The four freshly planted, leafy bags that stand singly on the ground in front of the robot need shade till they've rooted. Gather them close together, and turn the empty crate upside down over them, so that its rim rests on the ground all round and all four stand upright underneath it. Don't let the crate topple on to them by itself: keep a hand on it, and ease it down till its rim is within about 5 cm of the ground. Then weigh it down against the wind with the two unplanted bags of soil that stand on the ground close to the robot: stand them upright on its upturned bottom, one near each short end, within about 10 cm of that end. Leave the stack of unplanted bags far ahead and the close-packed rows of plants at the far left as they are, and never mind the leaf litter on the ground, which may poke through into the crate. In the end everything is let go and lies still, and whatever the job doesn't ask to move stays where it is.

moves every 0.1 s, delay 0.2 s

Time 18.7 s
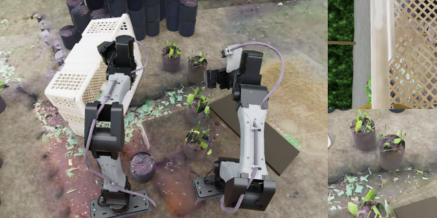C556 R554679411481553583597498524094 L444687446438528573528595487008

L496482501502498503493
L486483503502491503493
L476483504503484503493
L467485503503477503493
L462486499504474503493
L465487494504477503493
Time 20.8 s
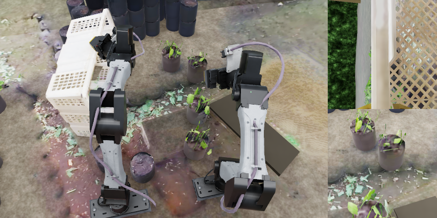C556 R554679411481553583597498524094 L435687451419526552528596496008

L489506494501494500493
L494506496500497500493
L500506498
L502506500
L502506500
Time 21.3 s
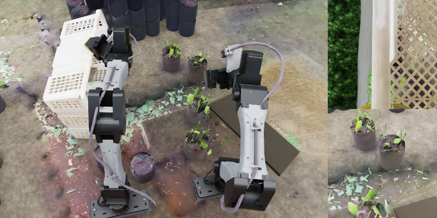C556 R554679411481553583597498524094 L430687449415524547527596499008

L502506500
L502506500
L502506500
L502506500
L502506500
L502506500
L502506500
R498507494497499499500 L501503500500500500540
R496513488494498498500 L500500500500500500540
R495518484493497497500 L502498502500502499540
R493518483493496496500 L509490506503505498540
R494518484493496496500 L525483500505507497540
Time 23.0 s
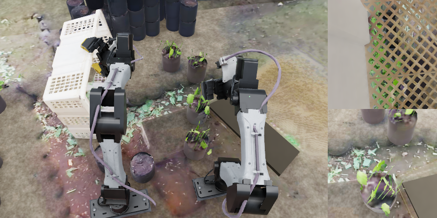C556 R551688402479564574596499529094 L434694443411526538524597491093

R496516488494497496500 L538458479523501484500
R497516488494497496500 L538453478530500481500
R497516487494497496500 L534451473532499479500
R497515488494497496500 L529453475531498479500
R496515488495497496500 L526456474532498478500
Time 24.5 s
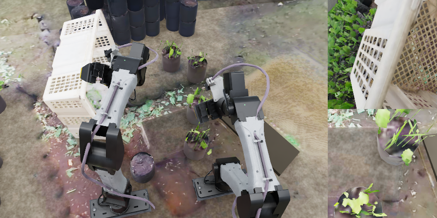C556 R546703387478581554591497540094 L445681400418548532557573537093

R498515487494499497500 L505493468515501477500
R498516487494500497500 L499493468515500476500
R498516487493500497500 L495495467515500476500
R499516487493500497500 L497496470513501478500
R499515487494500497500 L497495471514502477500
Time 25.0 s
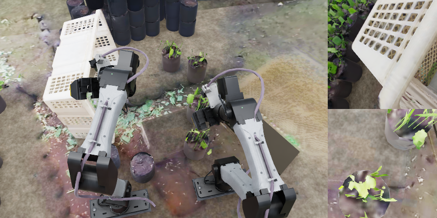C556 R544709382479586546590498544094 L440679385425557534566554553093

R498516487494499497500 L496495472514502477500
R499515488494500498500 L499496476513504479500
R499516487494500497500 L500494477514506479500
R498515487494500497500 L501495479514507480500
R498515487494500497500 L503494482514508481500
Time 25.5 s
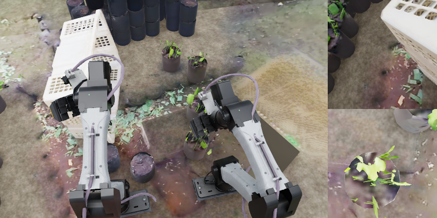C556 R543713377480589540588499547094 L431679370433566533566533568093

R501511492496501498500 L512494494512512486500
R501510493496501498500 L514493500511514488500
R501509493496500498500 L513493501511513489500
R501509493496500498500 L511491499512512490500
R501509494497500498500 L513488502512513492500
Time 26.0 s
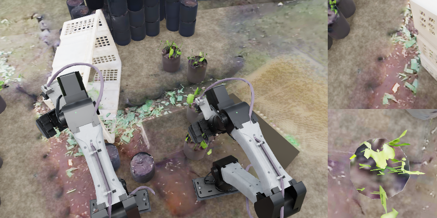C556 R542717373481592535588500548094 L425680361441573534564517575093

R500508494497500498500 L515487505512513494500
R501507494497500498500 L516486507512513495500
R501507495498501498500 L516485506512513496500
R501507495498501498500 L515484506512512496500
R501507495498500498500 L515483506511512497500
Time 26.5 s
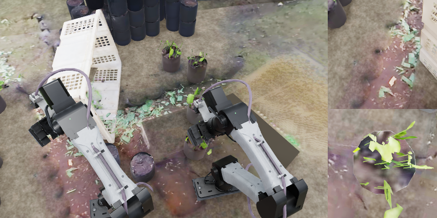C556 R541719372482593532587500549094 L422681356446576536563509577093

R502505496 L516483509511513498500
R503505497 L517481511511513500500
R503504497 L518480513510513501500
R502504498 L518480513510512501500
R502504498 L517480512510511502500
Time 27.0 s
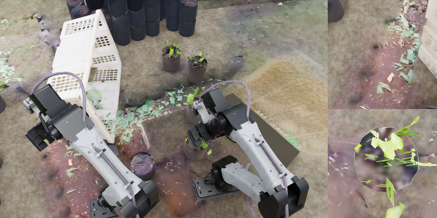C556 R541720371482593531587501549094 L422681355450578537564504577093

R502504498 L516479512510511502500
R502502498 L515480511509510502500
R501501499 L512485510507508501500
L508493508505506499500
L505498506503504499500
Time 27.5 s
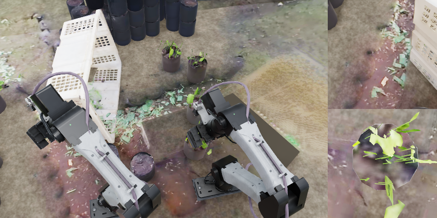C556 R541720371483594530587500549094 L424677356450574545568501573093

L502499504
hold
hold
hold
hold
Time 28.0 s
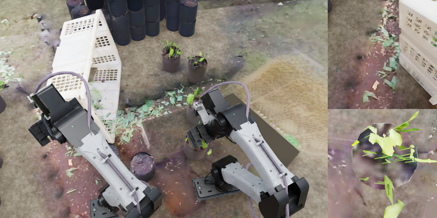C556 R542720370483594530587500549094 L426676357453573549571498570093

R497514505
R494528510
R494529510
R494531509
R493534510
R495531508
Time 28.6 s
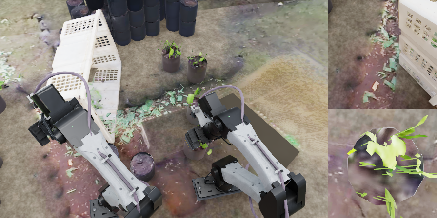C556 R539729374483593531587500549094 L426676357453573550571498570093

R497533506
R496531507
R497532505
R499521502
R500517501
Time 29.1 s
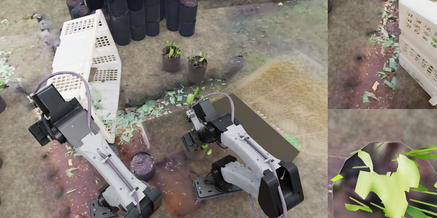C556 R537744377483593531587500549094 L426676357453573550571498570093

R499515503
R499515503
R499513502
R499511502
R499510502
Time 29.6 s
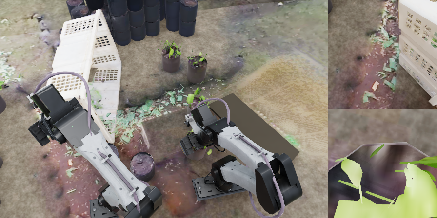C556 R537750377483594530587500549094 L426676357453573550571498570093

R500510501
R499509502
R499509502
R500506501
R500503501
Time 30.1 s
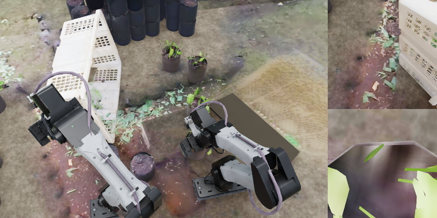C556 R537755378484594530587500549094 L426676357453573550571498570093

hold
R499500502
R499500502
R499500502
hold
hold
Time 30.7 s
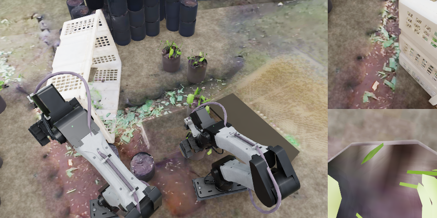C556 R537755378484594529587500549094 L426676357453573549571498570093

hold
hold
R500500501500500500494
R500500501500500500494
R500500500500500500488
R500499500500500500488
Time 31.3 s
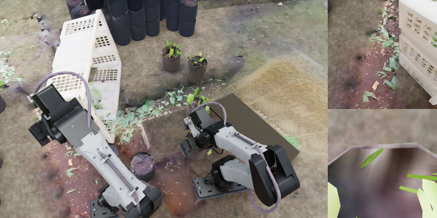C556 R537756378484594529587500549088 L426676357453573549571498570093

R500499501500500500488
R499500500500500501488
R499484500500500501488
R499469500500500501488
R497469503501500501488
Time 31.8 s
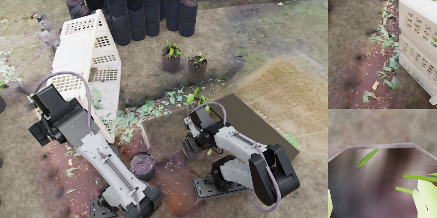C556 R537756377485595529587499549075 L426676357453573549571498570093

R491472514506500504488
R487473521510500506494
R488475519509500506494
R489477518508500505494
R489477518508500505504
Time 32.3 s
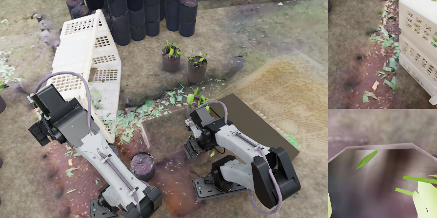C556 R540754373489597522587499549073 L426676357453573549571498570093

R480479526507499505500
R473485530505498503500
R468492532502497502500
R480498520
R482499520
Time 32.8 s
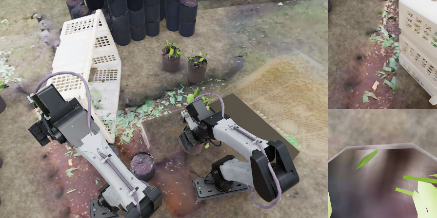C556 R531747383483594529586500552073 L426676357453573549571498570093

R478498524499499499500
R471496532500498499500
R479495525
R479495525502499500500
R478497526501499499500
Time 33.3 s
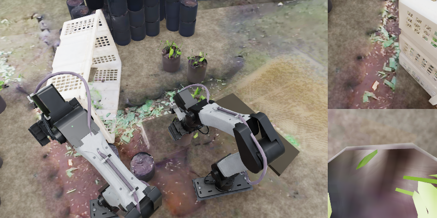C556 R521747393482595527584501554073 L426676357453573549571498570093

R472498531501498499500
R480497524
R480496525502498500500
R478497526
R472497531500497499500
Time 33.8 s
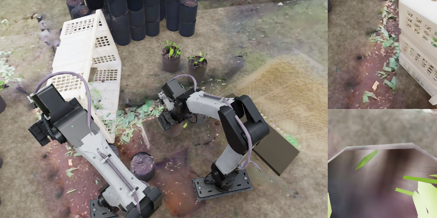C556 R512746402481594527583501556073 L426676357453573549571498570093

R480498521
R481497522
R478497524500497499500
R471497530501496499500
R479497521501497499500
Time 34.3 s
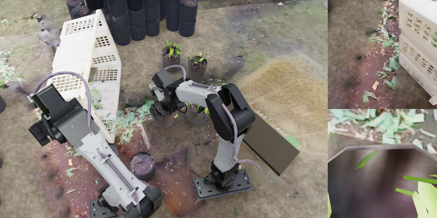C556 R503745412481595526582501557073 L426676357453573549571498570093

R479497520501496499500
R478497523500496499500
R471497531501495499500
R479497522501496500500
R478500521501496500500
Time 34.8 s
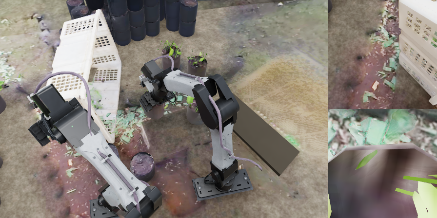C556 R492744423481595525580500559073 L426676357453573549571498570094

R476503522500495499500
R472506527501495500500
R479505520501495500500
R489510510500496500500
R495515504500497500500
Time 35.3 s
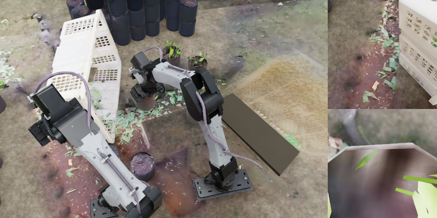C556 R482745433480595526579500562073 L426676357453573549571498570094

R496518503
R497519502
R500519498499497499500
R501519496498497498500
R502520495498497498500
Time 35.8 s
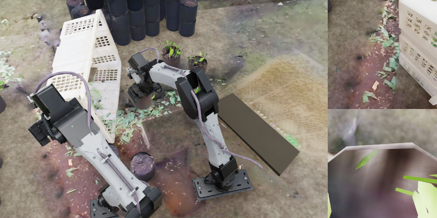C556 R480749436479594527578500562073 L426676357453573549571498570094

R503521494497498498500
R503521494498498498500
R504521493497498498500
R504518492497498498500
R505516492497498497500
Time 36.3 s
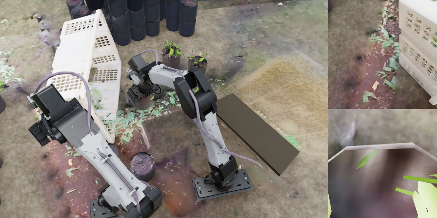C556 R479752436478594528578499563073 L426676357453573549571498570094

R504514492497498498500
R504513493498498498500
R504512493498498498500
R504512492498498498500
R504511493497498498500
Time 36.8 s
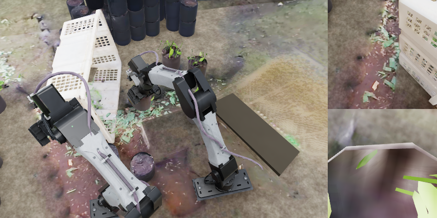C556 R480753436479594527578499563073 L426676357453573549571498570094

R502507496
R500503498
hold
hold
R501501499500500500516
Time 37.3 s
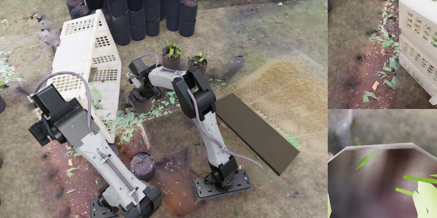C556 R481755435480595525577499564073 L426676357453573549571498570094

R501501499500500500516
R501501498499500499510
R503502497
R503502497
R502501498
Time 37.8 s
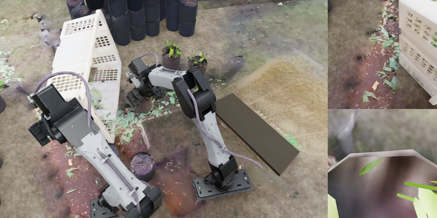C556 R480755435479594526577499564088 L426676357453573549571498570094

R503479497
R505457496
R505435507506499505500
R505419519513498511500
R514431527513498511500
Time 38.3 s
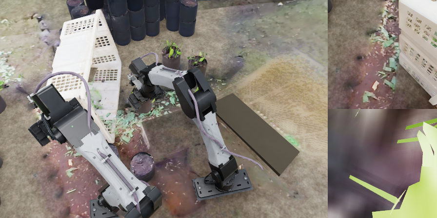C556 R483750431483596521576499565088 L426676357453573549571498570094

R524453533510498509500
R530473535507499506500
R530485536507498506500
R527485537508497507500
R528487537508496507500
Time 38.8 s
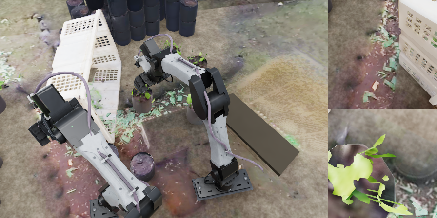C556 R490733442472591532575500566088 L426676357453573549571498570094

R529489536507496506500
R529490537508496507500
R527492537508496507500
R527495537507496506500
R528499538506496506500
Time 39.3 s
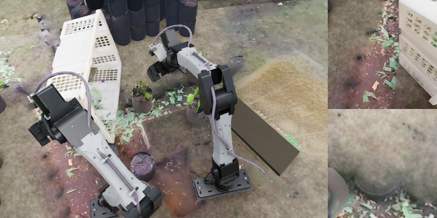C556 R502729456463584540574500567088 L426676357453573549571498570094

R527504538505496506500
R529507538504496506500
R528507538505496506500
R526505536505496506500
R519506526504496505500
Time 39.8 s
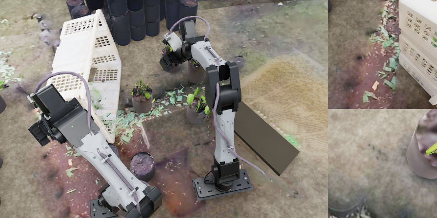C556 R514726470456578546572500569088 L426676357453573549571498570094

R515506522503497504500
R513507521502497504500
R514507521502498504500
R516509519501498503500
R515510516
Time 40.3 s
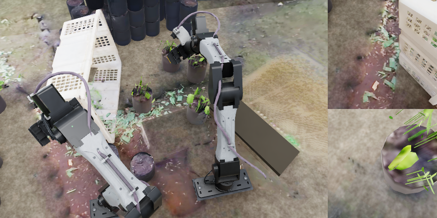C556 R519724479451572549570499572088 L426676357453573549571498570094

R512510513500499502500
R510511512
R511511512500500502500
R512511513
R512512512500500503500
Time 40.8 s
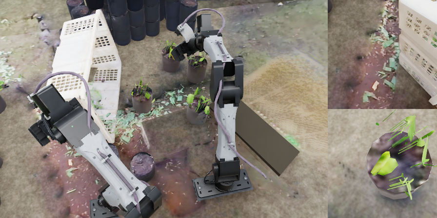C556 R522724482449570549569499573088 L426676357453573549571498570094

R510512510
R508512508
R506512507
R506512507
R507512507
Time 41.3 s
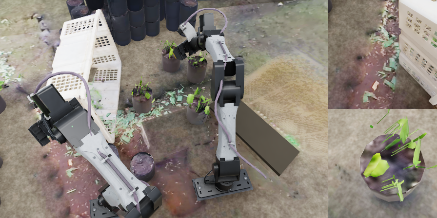C556 R523724484447569550568499573088 L426676357453573549571498570094

R507512507
R506511505
R504506504
R501500502
R499497501
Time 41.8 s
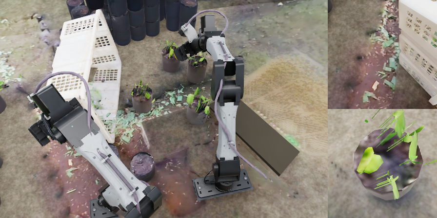C556 R525728485447570549569501573088 L426676357453573549571498570094

R500498500
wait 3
R494511506500500499505
R487523512500500499505
R482536516
R486535509496501499500
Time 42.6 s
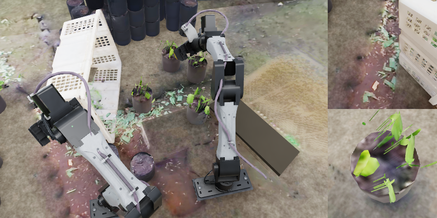C556 R525727488447567551569499573093 L426676357453573549571498570094

R482536507496501499500
R480532512
R479532515
R483530509497502499500
R485530506496502499500
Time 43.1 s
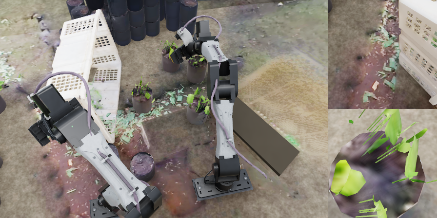C556 R519740494446567551568499574093 L426676357453573549571498570094

R488524507498502499500
R488520507499503499500
R488520505498502498500
R488519503497502498500
R490518503497502498500
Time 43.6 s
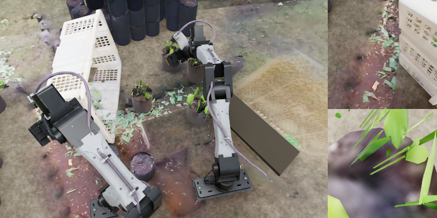C556 R516748497446567550568500574093 L426676357453573549571498570094

R492518501497503498500
R493518501497503498500
R494518501497503498500
R493517502497502499500
R494514501498502499500
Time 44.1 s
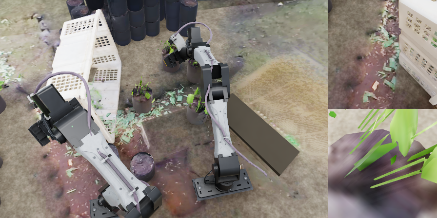C556 R514752498446568550568500574093 L426676357453573549571498570094

R495512499497502498500
R497510498497502498500
R497509498498502498500
R497509498498502498500
R497510498498502498500
